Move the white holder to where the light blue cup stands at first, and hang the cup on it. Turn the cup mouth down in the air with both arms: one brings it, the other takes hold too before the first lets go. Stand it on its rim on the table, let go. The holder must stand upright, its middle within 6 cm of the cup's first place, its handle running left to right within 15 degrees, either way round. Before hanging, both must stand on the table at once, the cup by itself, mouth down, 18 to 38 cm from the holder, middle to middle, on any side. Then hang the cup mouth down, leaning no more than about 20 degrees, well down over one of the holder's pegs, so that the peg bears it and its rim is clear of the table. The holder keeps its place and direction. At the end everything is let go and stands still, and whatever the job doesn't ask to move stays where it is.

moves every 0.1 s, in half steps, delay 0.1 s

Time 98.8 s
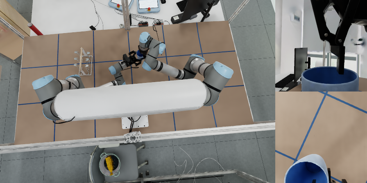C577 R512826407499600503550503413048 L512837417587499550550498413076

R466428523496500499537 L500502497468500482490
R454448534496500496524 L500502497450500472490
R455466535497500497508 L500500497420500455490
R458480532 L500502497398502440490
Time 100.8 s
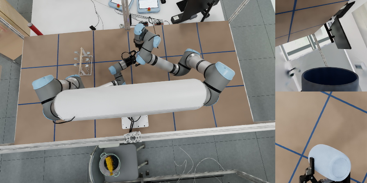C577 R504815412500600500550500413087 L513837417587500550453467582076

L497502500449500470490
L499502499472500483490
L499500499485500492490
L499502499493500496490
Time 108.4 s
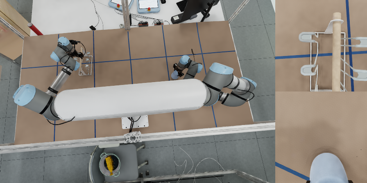C577 R598885388500600499550499413064 L356861416500600499600500501088

hold
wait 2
R500506500 L505500507501500499460
R500512500 L511500512501500499460
R500520500 L521504524501500499460
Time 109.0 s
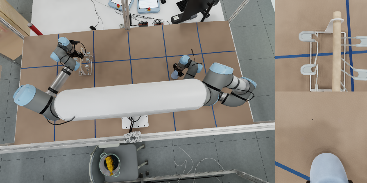C577 R598885388500600499550499413064 L356861416500600499600500501088

R500526500 L529508534
R500528500 L529518534501500501471
R500528500 L523530528501500501487
R500522500 L517542520
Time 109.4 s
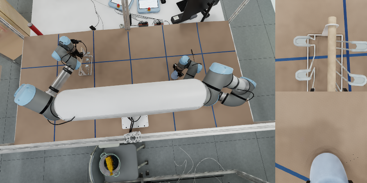C577 R598888388500600499550499413063 L359862419501600500600499501048

R500514500 L509550514
R500510500 L506546508
R501506499 L503542505
L502528504
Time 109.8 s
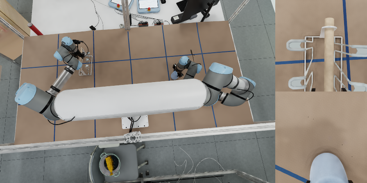C577 R598890388500600499550499413063 L360867421500600500600500501044

L500518503
L499510501
L500506500
hold
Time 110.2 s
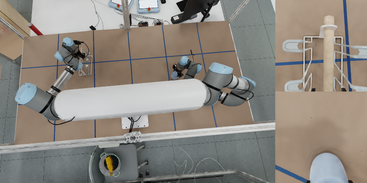C577 R598890388500600499550499413063 L360870421500600500600500501044

hold
hold
hold
hold
R499496501500500500524 L499500501500500500460
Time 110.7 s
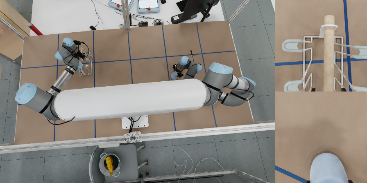C577 R598890388500600499550499413063 L360870421500600500600500501044

R499496501500500500524 L499500501500500500460
R499492501500500500524 L499500501500500500460
R499490501500500500524 L500500500
R497472500500500500524 L500498500500500500471
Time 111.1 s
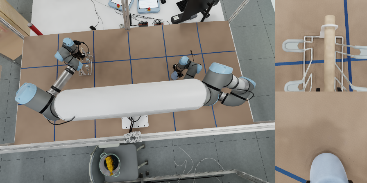C577 R598890388500600499550499413080 L360871421500600500600500501017

R497456500500500500507 L500496500500500500484
R496422502 L501476501500500500484
R495394503 L504456501500500500484
R478372513501504501500 L521440500500506500490
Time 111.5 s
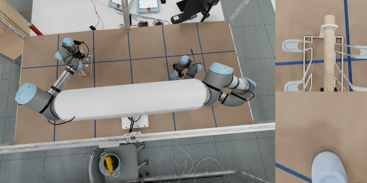C577 R598885388500600499549499413087 L360870421500600500600500501017

R463358523501510501500 L537430498500512500490
R434364540501520501500 L571442496500528500490
R409372553500528500500 L599454492500540500490
R390384565500534500500 L640470488501556499490
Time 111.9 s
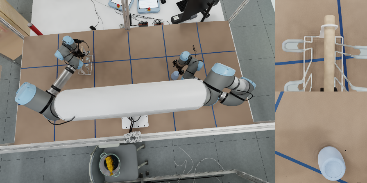C577 R594870390500600499546499411087 L364863421500600500600500496017

R376394572500538500500 L675484485500568500490
R370400577500538500500 L702490482500578500490
R364404580501540499500 L718494481500584500490
R367410579501540499500 L728496479500588500490
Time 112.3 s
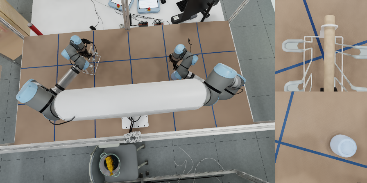C577 R580857399500600499532499405087 L383861420500600500596500471017

R368414578501538499500 L732496477499590499490
R383422570500534500500 L734498476499592499490
R397432561501530501500 L737498476499592499490
R422446548501524501500 L735498474500592500490
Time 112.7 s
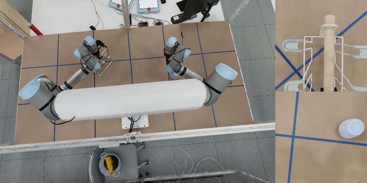C577 R564847408501600500517500402087 L410860417500600500578500438017

R441460536500518500500 L737498476501590499490
R463474523500512500500 L734498476501590499490
R478484513500506500500 L731498476501588499490
R488490508 L716500478500582500490
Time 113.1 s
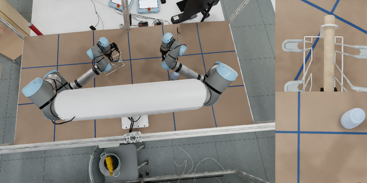C577 R556842412500600500509500400087 L438860415500600500549500413017

R493494505 L699500479500576500490
R497496503 L672508482500562500490
R499496501 L649512483500550500490
L628522486500532500490
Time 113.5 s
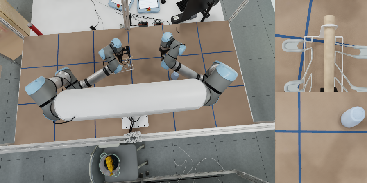C577 R555841413500600500508500400087 L462861412500600500520500402017

L615530488500520500490
L592528491500510500490
L570526493
L547516496
